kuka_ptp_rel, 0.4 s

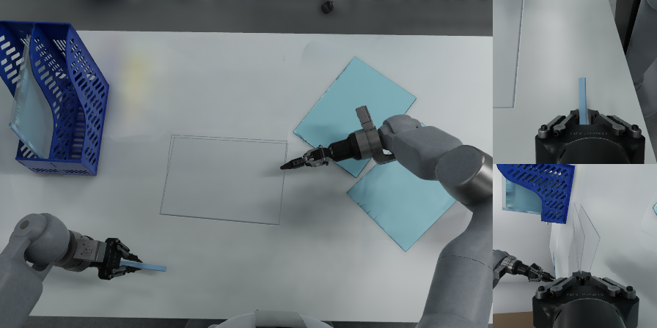R joints 11 69 -119 50 128 -29 -76, 454 -36 70, -22 93 -28, 18 -24 -95, 1. L joints 130 -23 -63 -118 -4 1 67, 201 309 54, -5 -46 -88, -100 10 0, 15. Camera 94 48 1249, 30 1 -96, 3 -100 0

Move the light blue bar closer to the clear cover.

R: PTP_REL {A1 5.89, A2 -5.75, A3 2.93, A4 12.37, A5 -6.41, A6 15.49, A7 6.97}
R: GRIP(0.0)
L: PTP_REL {A1 0.09, A2 -0.23, A3 -2.00, A4 0.58, A5 -1.24, A6 -1.16, A7 2.17}
L: GRIP(0.0)
